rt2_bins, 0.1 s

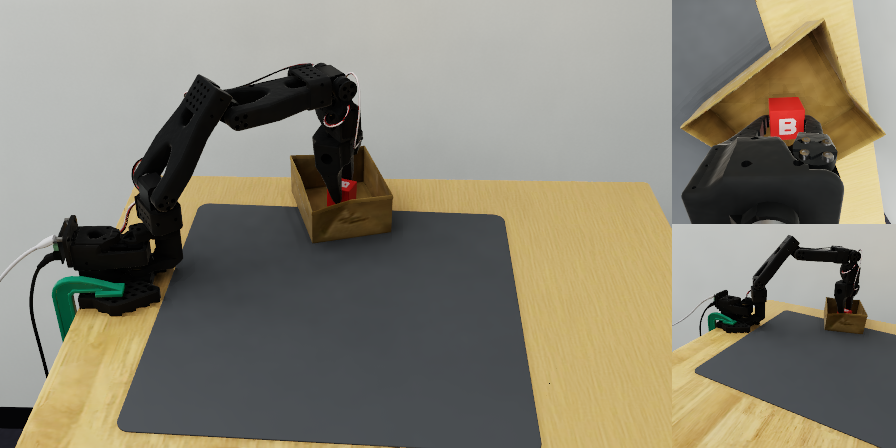R 235 141 37, 6 4 -100, 40 91 6, 29. Camera 192 -782 602, 3 83 -56, 100 -4 0

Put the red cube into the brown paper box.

0 128 128 128 128 129 128 255
